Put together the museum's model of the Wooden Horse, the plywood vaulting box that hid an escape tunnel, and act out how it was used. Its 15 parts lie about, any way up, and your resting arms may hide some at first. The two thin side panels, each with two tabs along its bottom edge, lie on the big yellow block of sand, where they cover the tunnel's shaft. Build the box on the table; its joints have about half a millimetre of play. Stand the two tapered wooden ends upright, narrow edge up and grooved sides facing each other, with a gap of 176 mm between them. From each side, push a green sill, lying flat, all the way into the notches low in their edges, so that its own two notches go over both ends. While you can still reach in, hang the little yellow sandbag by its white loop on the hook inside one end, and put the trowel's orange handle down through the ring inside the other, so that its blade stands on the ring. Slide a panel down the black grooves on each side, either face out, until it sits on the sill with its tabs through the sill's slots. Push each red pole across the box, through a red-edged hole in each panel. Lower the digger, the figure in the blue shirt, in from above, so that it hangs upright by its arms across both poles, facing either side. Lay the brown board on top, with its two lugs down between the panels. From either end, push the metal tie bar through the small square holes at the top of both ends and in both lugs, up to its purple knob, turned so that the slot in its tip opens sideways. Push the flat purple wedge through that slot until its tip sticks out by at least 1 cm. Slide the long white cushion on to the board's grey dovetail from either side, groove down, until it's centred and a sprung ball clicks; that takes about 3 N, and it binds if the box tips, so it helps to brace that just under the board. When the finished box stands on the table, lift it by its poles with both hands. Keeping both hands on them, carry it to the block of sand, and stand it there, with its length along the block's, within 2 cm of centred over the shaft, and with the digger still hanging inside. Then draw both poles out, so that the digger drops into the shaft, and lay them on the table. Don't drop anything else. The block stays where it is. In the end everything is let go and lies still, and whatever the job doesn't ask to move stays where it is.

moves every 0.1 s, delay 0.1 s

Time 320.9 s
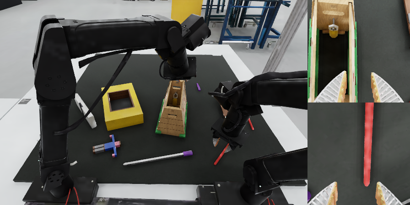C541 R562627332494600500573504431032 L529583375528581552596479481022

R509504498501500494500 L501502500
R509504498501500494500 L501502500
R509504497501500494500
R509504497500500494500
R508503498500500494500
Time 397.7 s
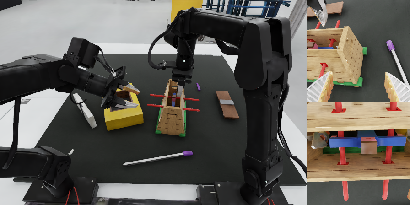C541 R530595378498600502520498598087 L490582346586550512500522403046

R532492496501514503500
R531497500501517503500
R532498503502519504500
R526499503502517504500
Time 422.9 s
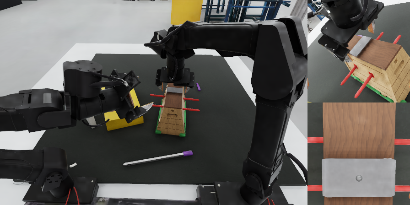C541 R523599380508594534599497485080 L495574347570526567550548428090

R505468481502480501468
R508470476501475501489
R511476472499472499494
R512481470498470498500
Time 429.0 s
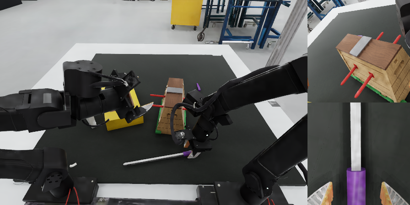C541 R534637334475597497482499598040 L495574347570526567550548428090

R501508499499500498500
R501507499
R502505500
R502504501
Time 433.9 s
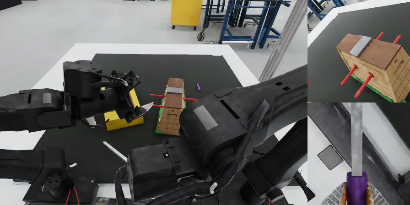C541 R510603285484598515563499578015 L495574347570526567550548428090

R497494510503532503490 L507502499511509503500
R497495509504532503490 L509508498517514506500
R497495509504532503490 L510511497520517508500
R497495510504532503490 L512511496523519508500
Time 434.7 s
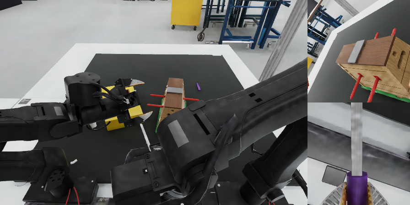C541 R510606286496597522596497528015 L497582347580520557526573437090

R499496512504531502490 L513511494525522509500
R499496513504530501490 L512511493525522509500
R500496513504528501490 L512512492525522509500
R500495514504521500490 L512514492525522509500
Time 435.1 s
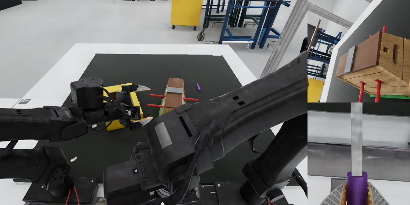C541 R509608288502597524600498501015 L500588348586520547507586450090

R500494515503515500490 L511515492525521509500
R500493517503509500490 L509515492524521509500
R501492517503506500490 L508513492523520508500
R501492514503503500490 L506511493518516506500
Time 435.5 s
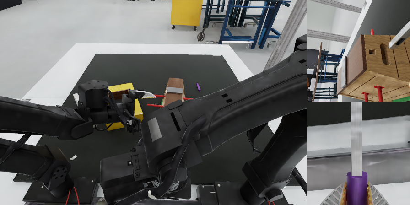C541 R509609292505597524599499487015 L502595348591523536489594468090

R501492511503502500490 L506509493515514505500
R501492509 L505507494513512504500
R501492509 L504508495511511504500
R502492509 L504508497510510504500
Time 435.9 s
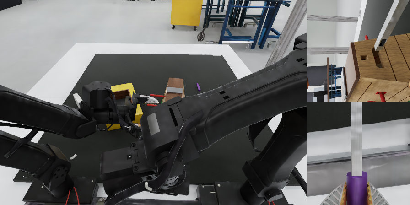C541 R509609293505597524599499484016 L503598347593524529480596483090

R502492509 L503505497507508502500
R502492508 L503504499506507502500
R502492507 L504503500505506501500
R502492507 L503503500503505501500
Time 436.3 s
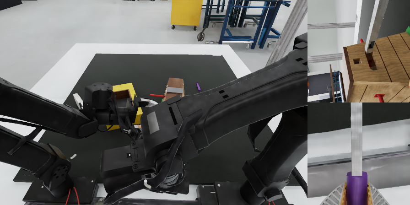C541 R509609294505597524599499484016 L504601346593527525475596490090

R502492507 L503500500502504500500
R502492506 L503496501502504499500
R501492505 L503496501502503499500
R500493503 L503496501501503499500
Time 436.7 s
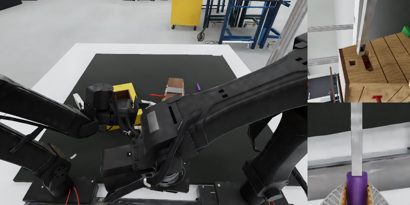C541 R509609295506596526599498484016 L504602346593528524474596491090

R499494502 L503496500
R499496501 L503497501
R500497500 L502499500
hold
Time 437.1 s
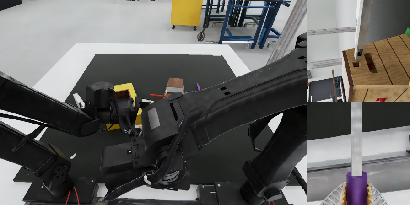C541 R510607296506596527599498484016 L504602346594527522474596493090

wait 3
R499501501500500501490
R498501502500500502490
R499501504
R499501506500501503490
R499503505
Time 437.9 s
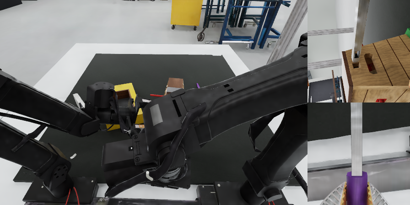C541 R510606297505596527599500484016 L505602346594527522474596493090

R500504504
R500506502
R500507502
R500507501
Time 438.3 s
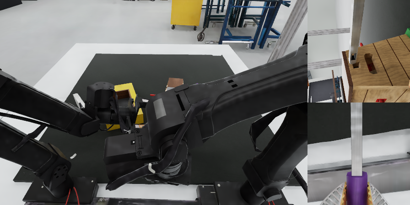C541 R510605298503596526599501483016 L505602346594527522474596493090

R500507501
R500507501
R500507500
R500507500
R499505500
R499503500
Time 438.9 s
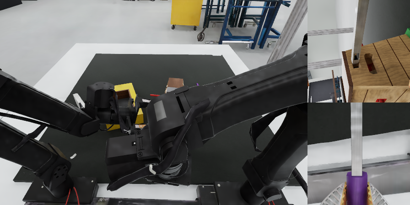C541 R510606298503596527599501483016 L505602346594527522474596493090

hold
hold
hold
hold
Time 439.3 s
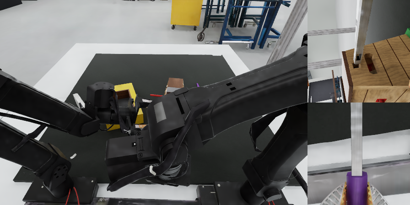C541 R509607298503596527599502483015 L505602346594527522474596493090

hold
R501500502
R501500504
R501500506
R501500507
R501500507
R501499507
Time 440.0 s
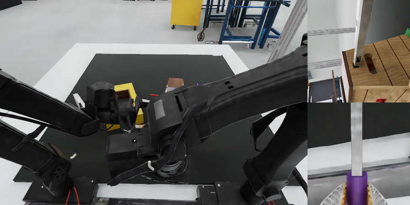C541 R510607300504596527598501483015 L505602346594527522474596493090

R501498506
R501499504
R500499502
hold
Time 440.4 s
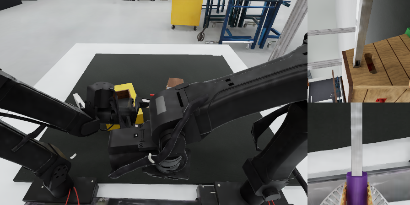C541 R510607302503596527599501483015 L504602346594527522474596493090

hold
hold
R500499501 L496501513494503500460
L493502525487506500460
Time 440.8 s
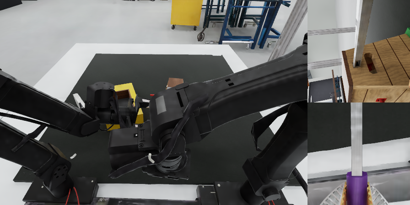C541 R510607302503596527599501483015 L504601347594526522475596493081

L491503535483507501460
R500500501 L492506531480509501460
L493508524479511501460
L495511510482510501478
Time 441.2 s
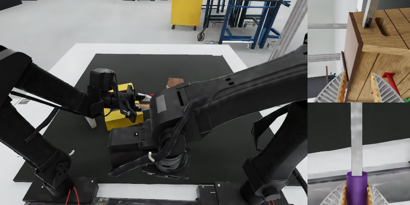C541 R510607302503596527599501483015 L502599363594527521476596483013

L496512511481510501500
L498513514480509500500
R500500501 L498512526478508500500
L498511517481507500500
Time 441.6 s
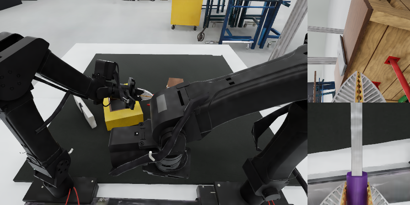C541 R510607302503596527599502483015 L501599374595529514475593473000

L500512514480507500500
L502514516478508500500
R500500501 L504516525476507500500
L501516516479506500500
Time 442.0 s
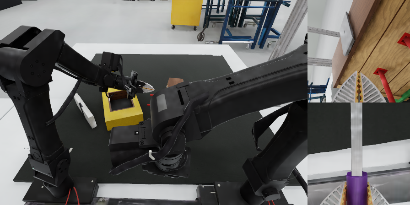C541 R510607302503596527599502483015 L502599385595530508474590464000

L501516513478506499500
L502516515476507499500
R500500501 L504515525474507499500
L501514513477506499500
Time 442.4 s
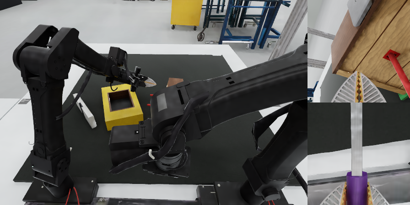C541 R510607303503596527599501483016 L504601397595531502473585454000

L500515510476506499500
L501515512475506499500
L504514524475506498500
R500500501 L500515514477504498500
